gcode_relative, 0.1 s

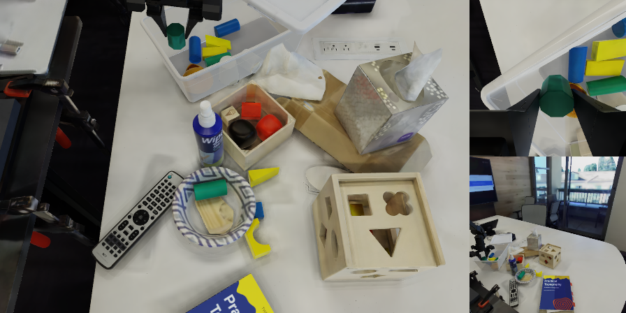R 307 301 89, -14 -9 -99, 99 -7 -13, 36. Camera 395 -276 614, 3 45 -89, 100 -7 0

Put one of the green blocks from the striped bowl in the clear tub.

G91 G1 X-0.1 Y-0.4 Z-1.4 A0.6 B0.4 C3.1 S31.6
